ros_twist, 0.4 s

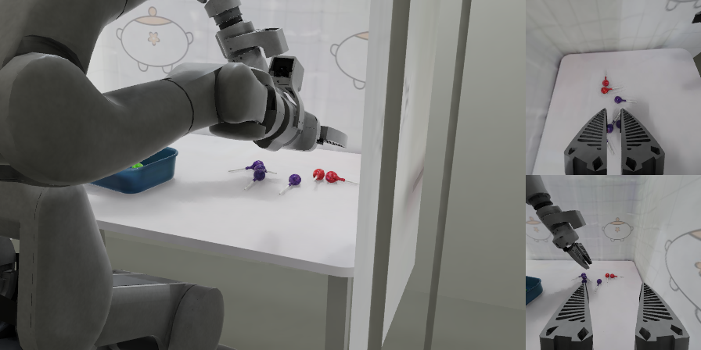R 350 -262 166, 92 0 -38, -1 -100 -1, 119. L 553 -136 115, 5 -39 -92, -100 6 -8, 31. Camera -625 -529 454, 89 32 -33, 34 -94 0

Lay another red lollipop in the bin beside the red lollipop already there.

right_twist: {linear: {x: 0.000, y: 0.000, z: 0.000}, angular: {x: 0.00, y: 0.00, z: 0.00}}
right_gripper: {position: 0.119}
left_twist: {linear: {x: 0.061, y: -0.188, z: -0.025}, angular: {x: -0.41, y: -0.03, z: 0.66}}
left_gripper: {position: 0.031}
